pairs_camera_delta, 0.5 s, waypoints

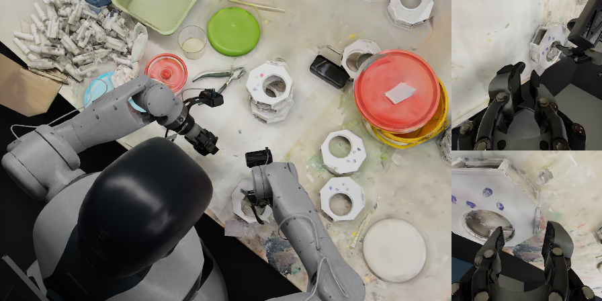R 119 139 1823, 1 28 96, 98 -18 4, 54. L -34 -4 1786, 58 51 63, 56 32 -77, 6. Camera 1858, 0 -19 -98

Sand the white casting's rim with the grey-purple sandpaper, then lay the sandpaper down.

R: position x=-1 y=+4 z=+18 rotation rx=-0.1 ry=-0.1 rz=-0.1 grip=+1 | L: position x=+0 y=+0 z=+0 rotation rx=-0.1 ry=+0.0 rz=+0.0 grip=+1
